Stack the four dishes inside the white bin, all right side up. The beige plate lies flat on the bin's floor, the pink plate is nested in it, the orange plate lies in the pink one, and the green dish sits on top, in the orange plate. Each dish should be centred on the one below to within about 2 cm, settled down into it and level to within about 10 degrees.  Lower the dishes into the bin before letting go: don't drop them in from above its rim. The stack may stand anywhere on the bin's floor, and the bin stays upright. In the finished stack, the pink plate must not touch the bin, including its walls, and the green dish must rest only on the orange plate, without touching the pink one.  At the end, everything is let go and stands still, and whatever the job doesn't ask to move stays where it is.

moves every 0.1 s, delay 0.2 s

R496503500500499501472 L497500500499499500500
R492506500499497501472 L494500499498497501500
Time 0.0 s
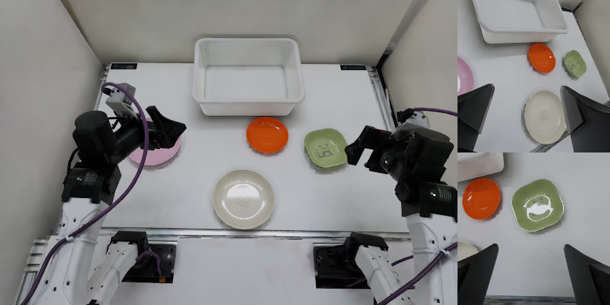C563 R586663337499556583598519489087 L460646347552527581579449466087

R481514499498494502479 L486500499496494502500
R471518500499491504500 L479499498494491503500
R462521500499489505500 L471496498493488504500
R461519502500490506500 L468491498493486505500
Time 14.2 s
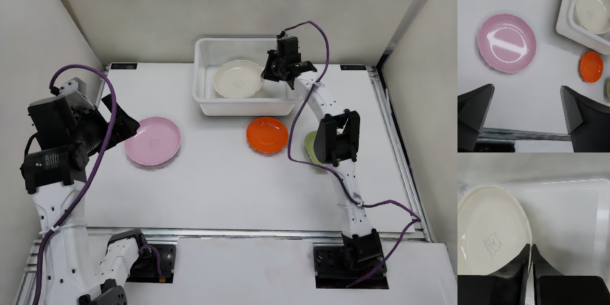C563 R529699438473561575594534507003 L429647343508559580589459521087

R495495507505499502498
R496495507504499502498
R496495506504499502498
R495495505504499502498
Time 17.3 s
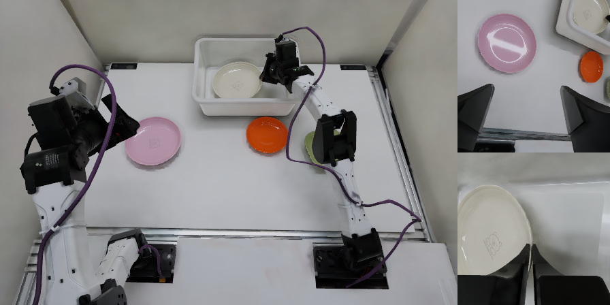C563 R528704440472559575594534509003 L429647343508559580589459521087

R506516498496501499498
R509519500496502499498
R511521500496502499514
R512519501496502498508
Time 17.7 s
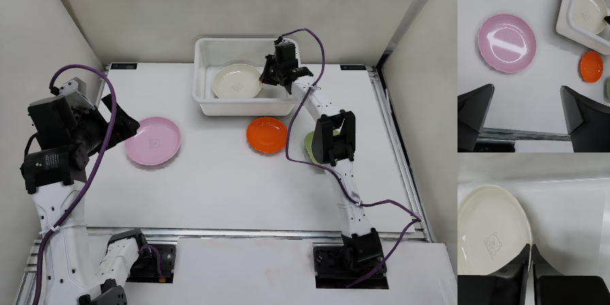C563 R528706440471560575594534508003 L429647343508559580589459521087

R510516500496502498513
R508511499497502498500
R507506498497502498500
R506503497498502498500
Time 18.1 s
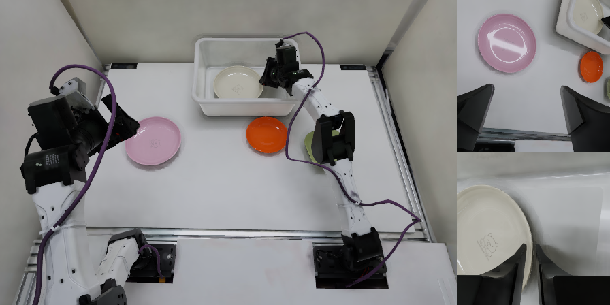C563 R530710440471561574593535508014 L429647343508559580589459521087

R506503498498502498500
R506503498498502498500
R506500497498502498509
R505497496498501498509
R505489494497501498506
R504480493497501498500
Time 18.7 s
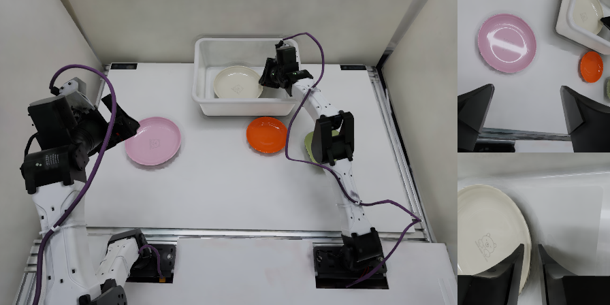C563 R530711440471561574594535508021 L429647343508559580589459521087

R499461487498502498500
R493443483
R483434473499503499535
R485436477501503500535
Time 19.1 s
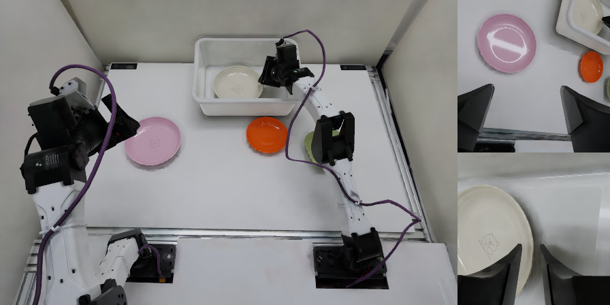C563 R530708439472563572594534507024 L429647343508559580589459521087

R474425472503504501526
R468429465502504501500
R465438457499505501500
R461447450497505500500
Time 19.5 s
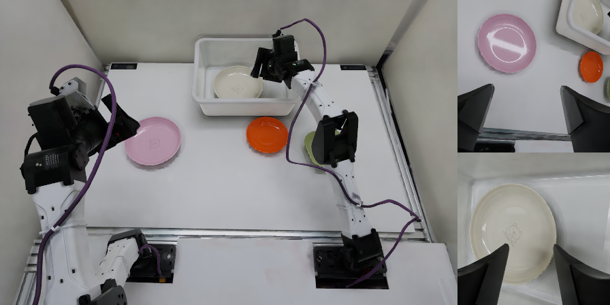C563 R523691434471560574593535508058 L429647343508559580589459521087

R460451446496505500500
R467457450497506500500
R474463455497507500500
R481466459498508500500
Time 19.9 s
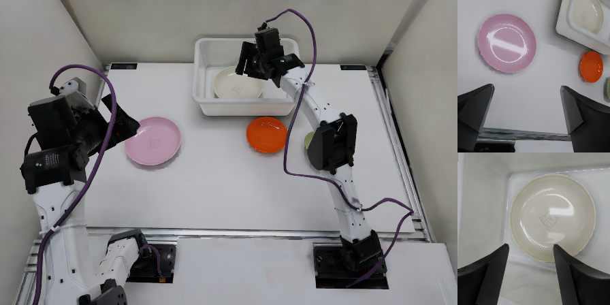C563 R508680424469560574593536510058 L429647343508559580589459521087

R493473471498508500500
R491476470498507500500
R488476468499506500500
R483476463499506500500
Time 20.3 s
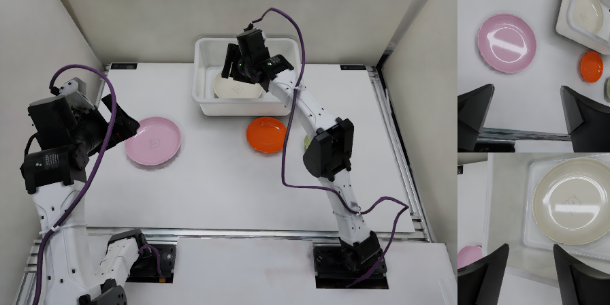C563 R497673414470560574593537508058 L429647343508559580589459521087

R486476466499505500500
R483478466500505501500
R484482467500506501500
R481486464500507501500
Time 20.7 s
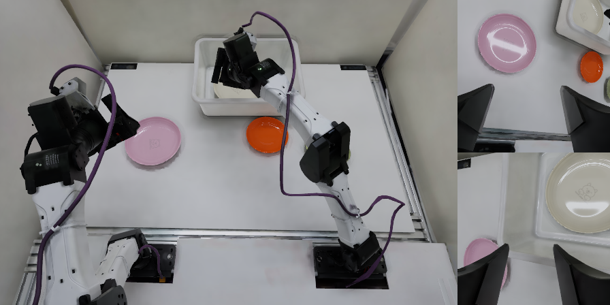C563 R488671405469560573592538508058 L429647343508559580589459521087

R487484472500506501500
R483487471501506501500
R483489472501506502500
R480494470501507502500
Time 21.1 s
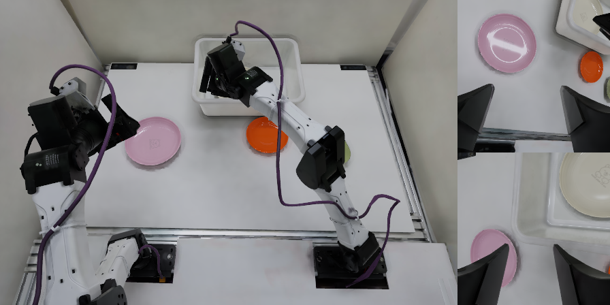C563 R481672398470562573592538507058 L429647343508559580589459521087

R487493476501506502500
R484494476502506502500
R484497478502506503500
R481502476502507503500
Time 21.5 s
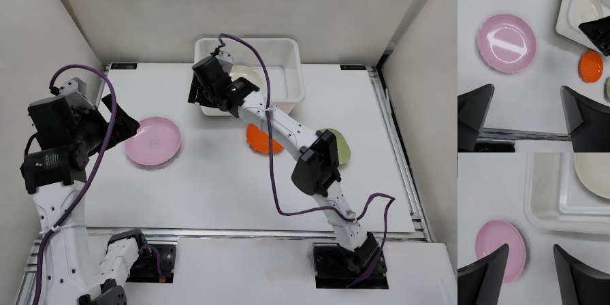C563 R472676390469563572592539506058 L429647343508559580589459521087

R487500481502506502500
R485505480502506502500
R485511482502506502500
R484521481501507502500
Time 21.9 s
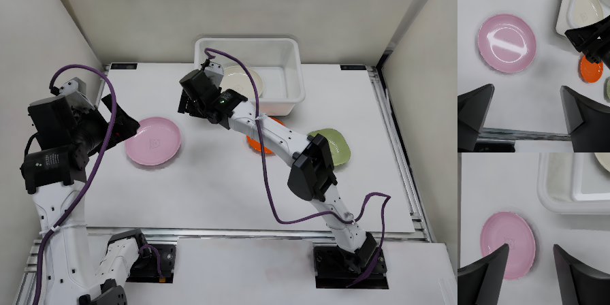C563 R465679383468561573591541505058 L429647343508559580589459521087

R488517485501506501500
R487523486501506501500
R489532489501506501500
R491543490500507500500
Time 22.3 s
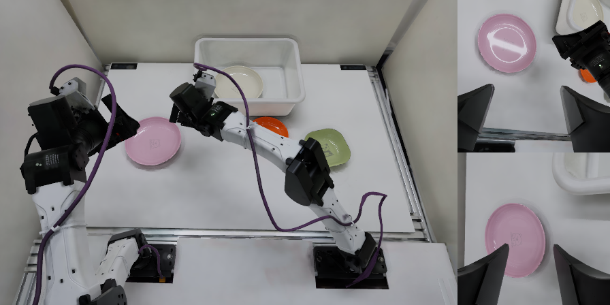C563 R459682379467560573590543505058 L429647343508559580589459521087

R494543491499506499500
R495538493500506499500
R497530496501505500500
R500525499501506500500
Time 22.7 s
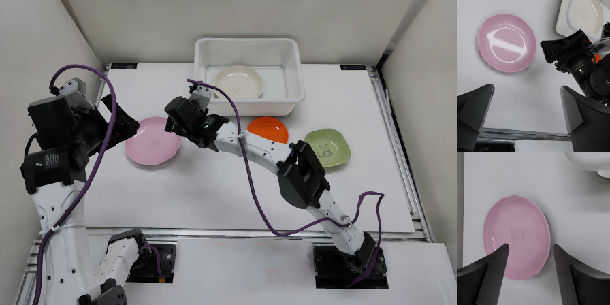C563 R454693375467559574589545503058 L429647343508559580589459521087

R501525499501505500500
R502525498500505499500
R503523497500505498500
R503521497500504498500
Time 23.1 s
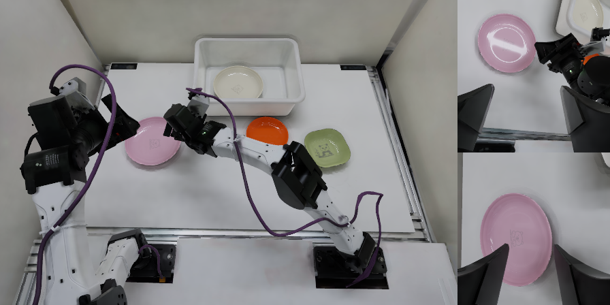C563 R453697375466557575588548503058 L429647343508559580589459521087

R504521497500504497500
R506522497500504497500
R506522497500504497500
R507521496499504496500
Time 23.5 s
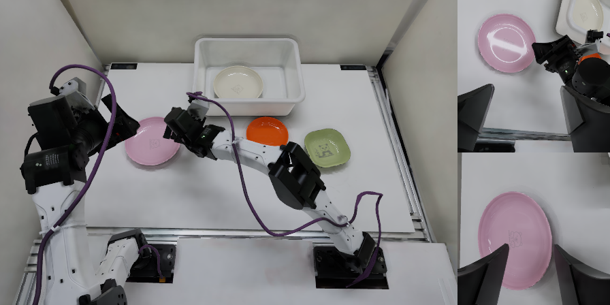C563 R452699376465556575587549503058 L429647343508559580589459521087

R506518497499504496500
R506515497499504496500
R506512497500504496500
R506510497500504497500
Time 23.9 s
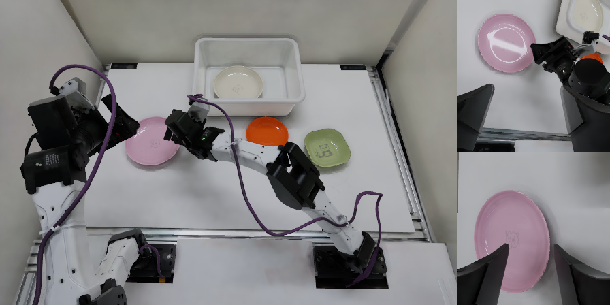C563 R452702375466556575587549503058 L429647343508559580589459521087

R506509497500504497500
R506510497500504497500
R507510496499504496500
R507511496499504496500
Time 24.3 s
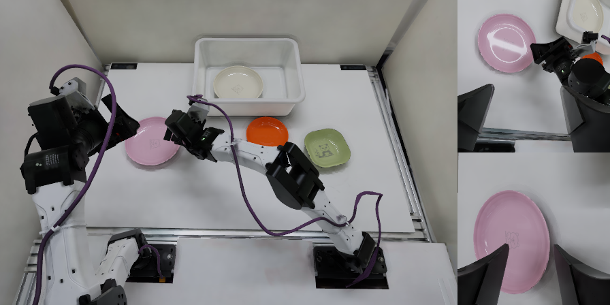C563 R452702376465556575587550503058 L429647343508559580589459521087

R508511496499504496500
R508511496499504496500
R508511496499504496500
R508511496499504496500
R508511496499504496500
R507511496499503496500
R506509497499502496500
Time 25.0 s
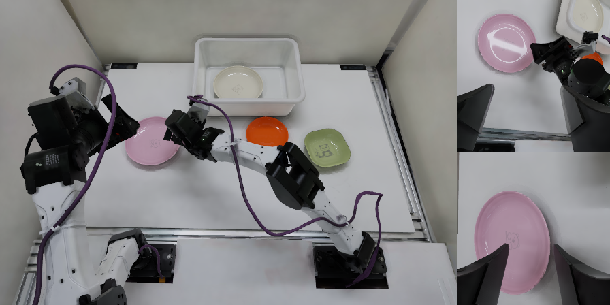C563 R452702376466556576587550502058 L429647343508559580589459521087

R505507498499502497500
R505505499499501497500
R504505499
R504505499
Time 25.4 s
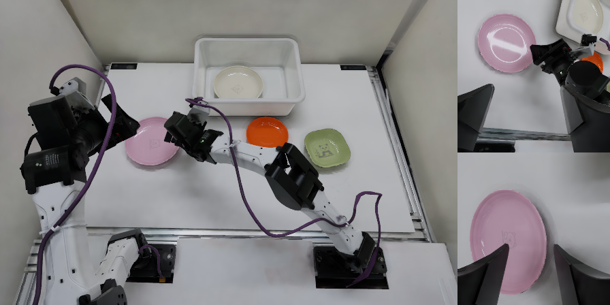C563 R452703375468556576587549500058 L429647343508559580589459521087

R503505499
R503504499
R503504499
R503504499
R503504499
R503504499
R502504499
R502503499
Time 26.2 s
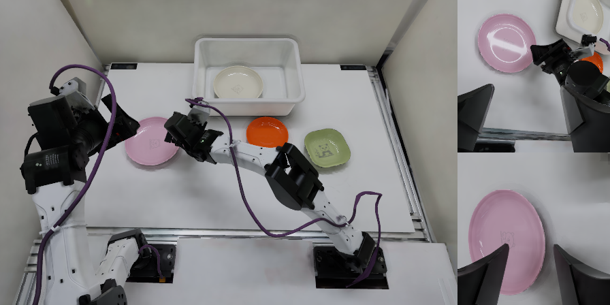C563 R453704375469557576588548500058 L429647343508559580589459521087

R502503500
R502506499
R501509498
R501510498
R501512497
R500513497
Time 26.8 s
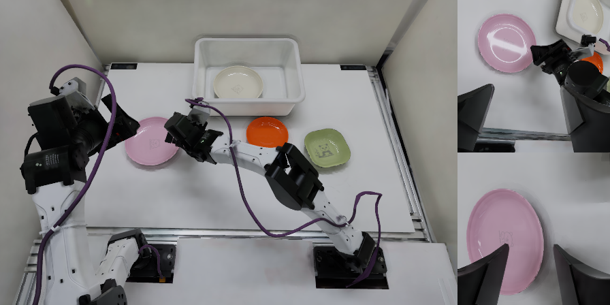C563 R453705374470558576588547500058 L429647343508559580589459521087

R500512498
R499510499
R499509499
R499508500
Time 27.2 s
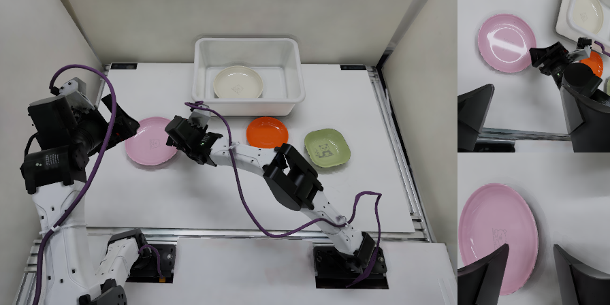C563 R454708373470559575589546499058 L429647343508559580589459521087

R498509500
R497509500
R497509501
R497511501
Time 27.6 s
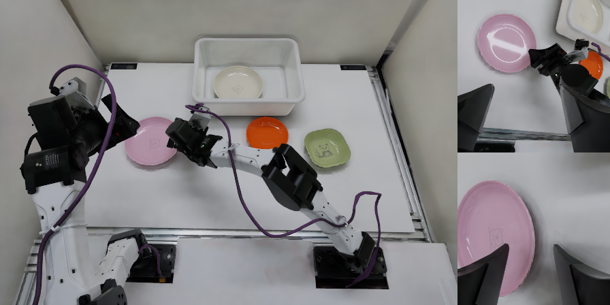C563 R454710373470558576589546499058 L429647343508559580589459521087

R497511501
R498510501
R498509501
R498510501
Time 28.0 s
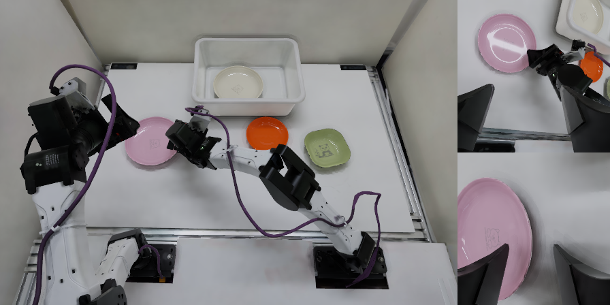C563 R453712373470558576589546499058 L429647343508559580589459521087

R499512500
R500514500
R501518499
R502519499
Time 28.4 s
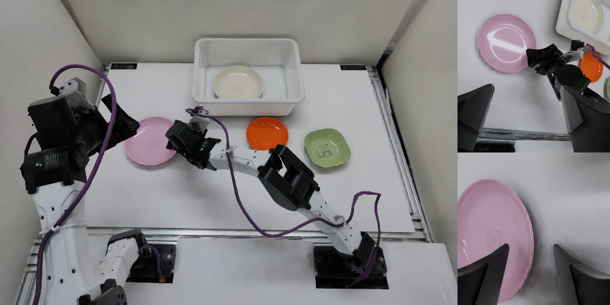C563 R452713374469557577588548500058 L429647343508559580589459521087

R502523498
R503525497498500497500
R504527497498499497500
R505530496497499496500
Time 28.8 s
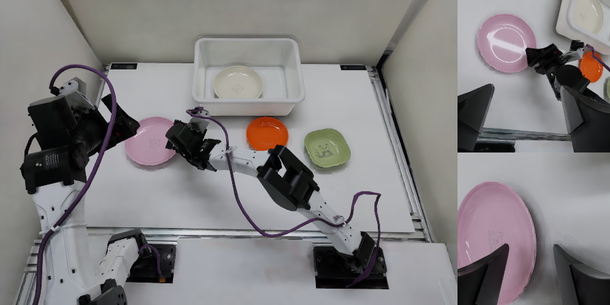C563 R452712374469555578587549500058 L429647343508559580589459521087

R500500500500500500500
R500500500
hold
hold
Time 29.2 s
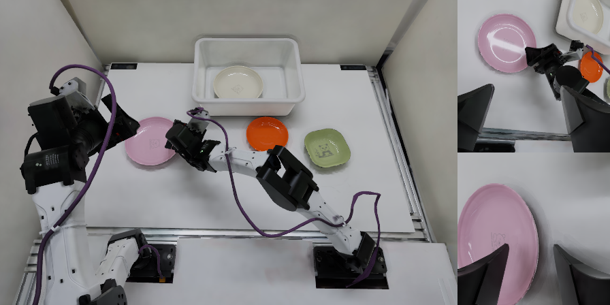C563 R451712375468553579586551501058 L429647343508559580589459521087

R501501499500500499460
R501502499500500499460
R500501500500500500460
R500501500500500500479
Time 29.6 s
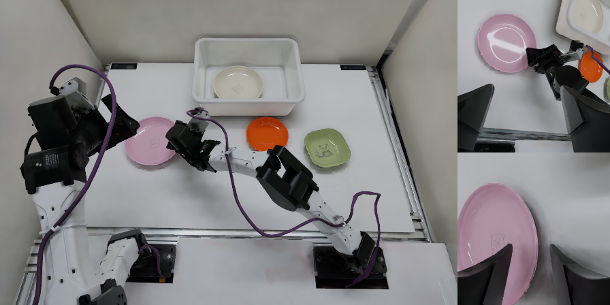C563 R451712375468553579586550501021 L429647343508559580589459521087

R500501500500500500484
hold
hold
hold
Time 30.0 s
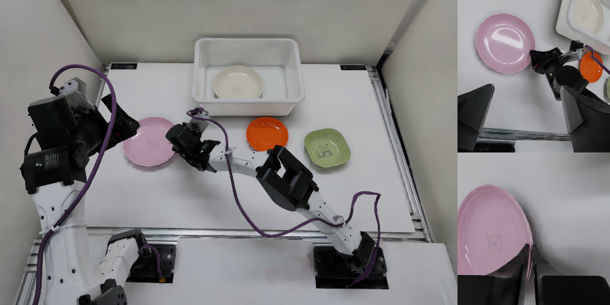C563 R451713374469553579587550500004 L429647343508559580589459521087

R500495500
R499491500
R500477500
R500462501500498501497
R504440505500497502497
R508418508501496504497
R506420508502496505497
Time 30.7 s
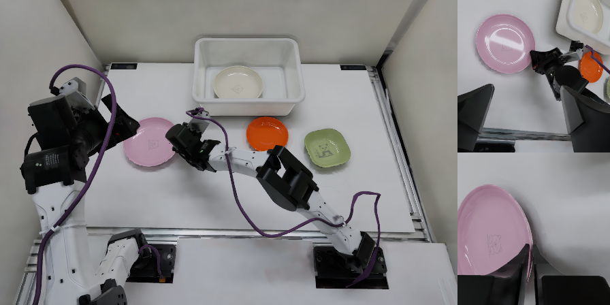C563 R452713374470555578587549499004 L429647343508559580589459521087

R501424509504497507497
R506414518505497509497
R505429515504497508497
R513417520504496508497
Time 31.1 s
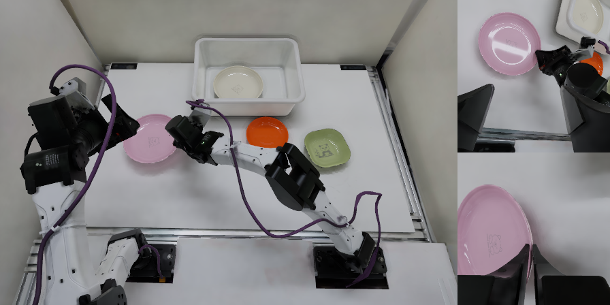C563 R454704374469557576588548500004 L429647343508559580589459521087

R509422518505497509497
R503427513505496509497
R510419518506496510497
R508430514505496509497
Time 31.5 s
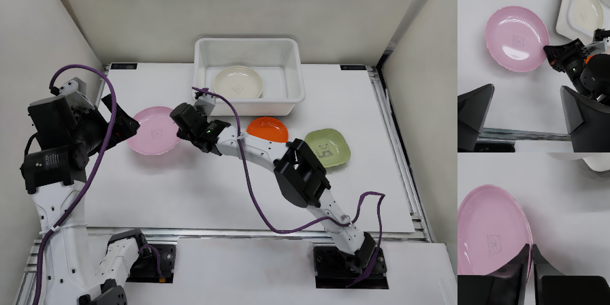C563 R458696378469559575588548499004 L429647343508559580589459521087

R518419521505495509497
R515423520506497509497
R510428515507497509497
R518425520507496509497
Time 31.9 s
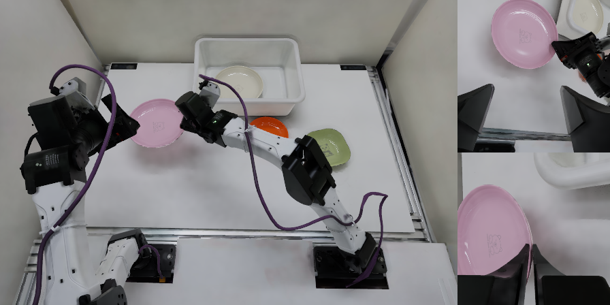C563 R461690382467559574587549499004 L429647343508559580589459521087

R529422528506495509497
R524426524506495509497
R518430520507497509497
R519434519507497508497
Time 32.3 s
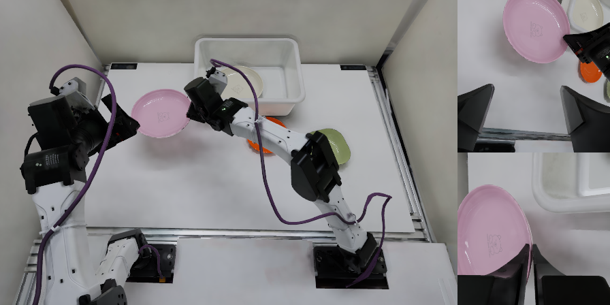C563 R468682389465559573586551499004 L429647343508559580589459521087

R520438518507495508497
R525437522507494507497
R523440520507495507497
R530440527508497507497
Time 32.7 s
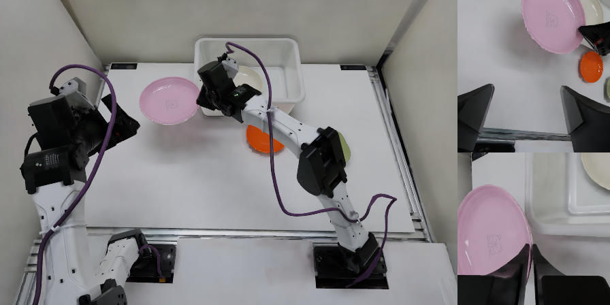C563 R474678394464559572585552500004 L429647343508559580589459521087

R529443527508496507497
R531447527508495507497
R522449520508494506497
R525455523508495506497
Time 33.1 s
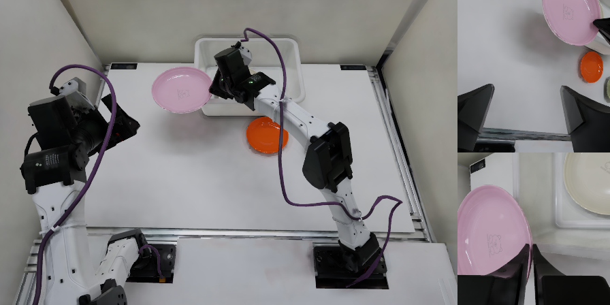C563 R483675402465559573585553498004 L429647343508559580589459521087

R526459524508495505497
R528464528508495504497
R522468523507495504497
R524476526507495503497
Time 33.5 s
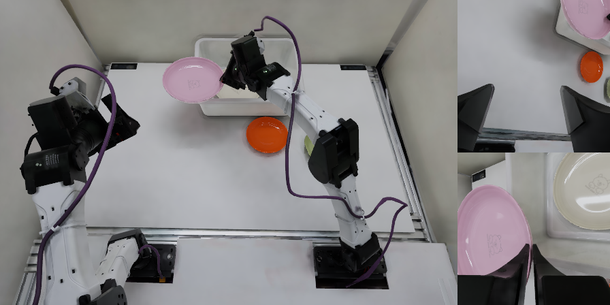C563 R492671409464558573584554499004 L429647343508559580589459521087

R524488526506495501497
R527496529505495500497
R521494525505495501497
R523493526506495501497
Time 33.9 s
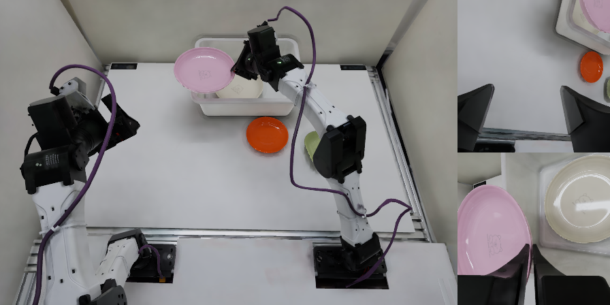C563 R502670417464556574584554500004 L429647343508559580589459521087

R523492526507495501497
R524492529509494500497
R518489525509495501497
R520493527509495500497
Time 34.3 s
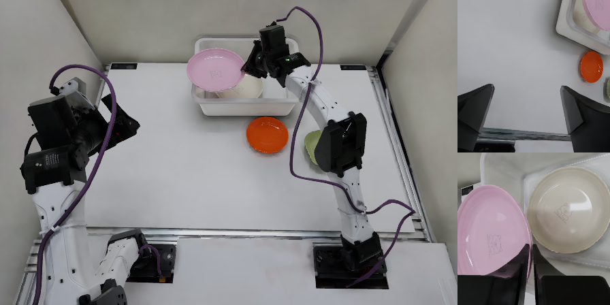C563 R510675423465558574585552499004 L429647343508559580589459521087

R520494528510495500497
R521495531511494500497
R517492527511495501497
R518496526511495500497
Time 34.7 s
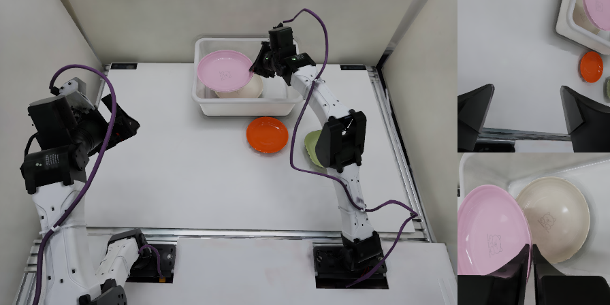C563 R518683429467559573587549500004 L429647343508559580589459521087

R516498526511495499497
R514501526512494499497
R512502523510494499497
R510502520509494499497
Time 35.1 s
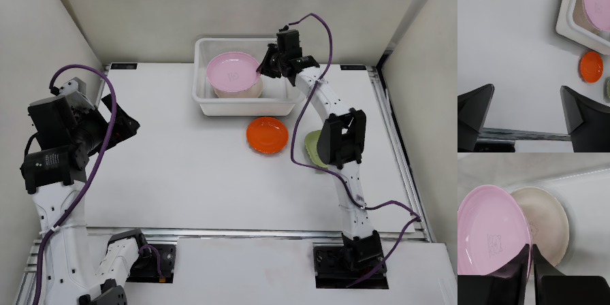C563 R524689434468559574588547501004 L429647343508559580589459521087

R506497517509495499497
R502491516510495500497
R500486515511495500497
R500484515511495501497
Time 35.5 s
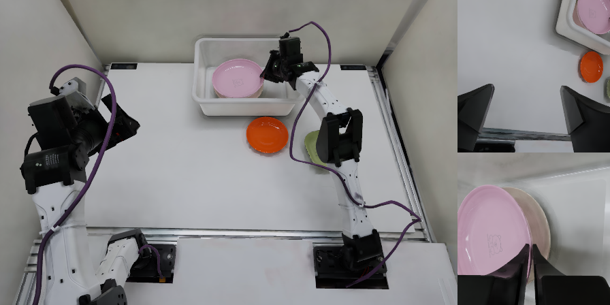C563 R528699437470561573590543501004 L429647343508559580589459521087

R501485514510496501497
R501490512508496501497
R501494510507496500497
R501496509506497500497
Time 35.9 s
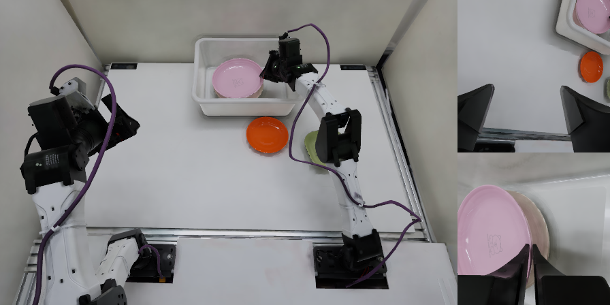C563 R528699438469559575591542505004 L429647343508559580589459521087

R501496508506497500497
R501492508506497500497
R501491508506497501497
R501489508506497501497
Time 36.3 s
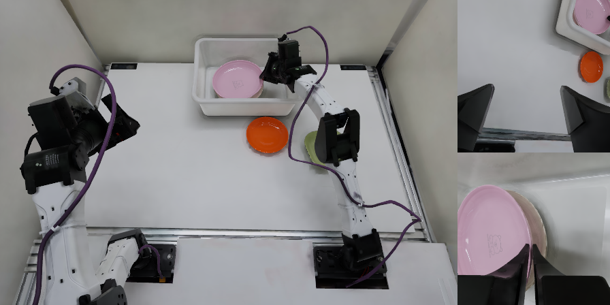C563 R528702439469559575591541505004 L429647343508559580589459521087

R501488508506498501497
R501487508506498501497
R501488508506498501497
R501488507506498501497
R500488507506497501497
R501488507506497501497
R500486508506497501497
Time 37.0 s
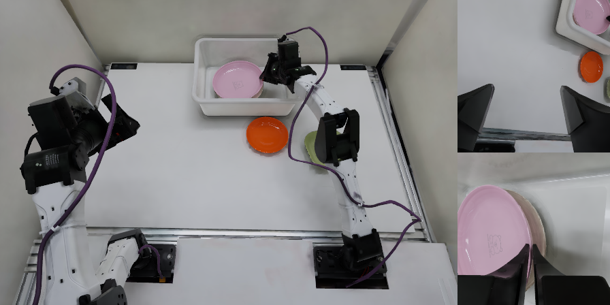C563 R528703439469559575591540506004 L429647343508559580589459521087

R501485508506498502497
R501485508506498502497
R501485508506498502497
R501485508506498502497
R500485508506498502497
R501485508506498502497
R501486507506498501497
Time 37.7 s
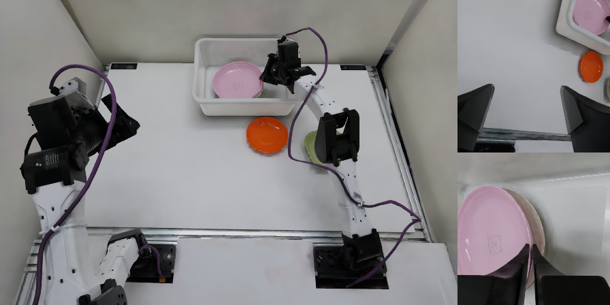C563 R528703439469559575591540506004 L429647343508559580589459521087

R501487506505498501497
R501488505505498501497
R501488505504498501497
R501488505504498501497
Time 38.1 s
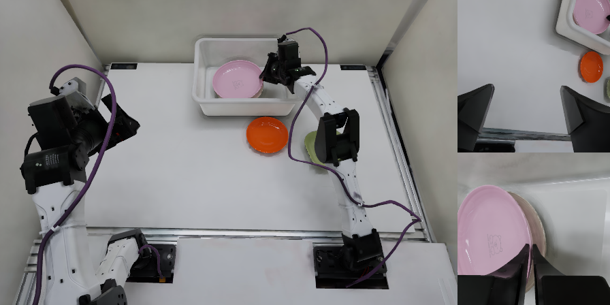C563 R528702439469558576591540507004 L429647343508559580589459521087

R501487505504498501497
R501487505504498501497
R501487505504498501497
R501487505504498501497
R501487505504498501497
R502490505503499501497
R501494505
